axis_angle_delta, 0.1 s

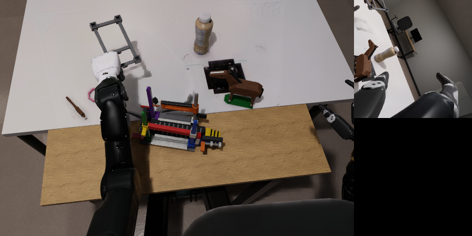R 426 -341 316, 85 53 -1, 25 -38 89, 72, tips -1 73 174, -2 158 178, -14 100 120, -32 100 120, -50 102 118. L 667 208 162, 46 -20 -87, 85 37 37, 7, tips -1 106 161, -4 135 172, 7 102 116, 26 106 115, 44 111 111. Camera 117 64 872, 44 -3 -90, -8 -100 0

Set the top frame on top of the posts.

right position: 0.0 0.0 0.0; gripper: 7.6; thumb: 0.0 0.0 0.0; index: 0.0 -0.1 0.0; ring: 0.0 0.0 0.0
left position: -0.2 -0.9 2.8; rotation: 0.67 -0.69 -0.26 9.3; gripper: 0.0; thumb: 0.0 0.0 0.0
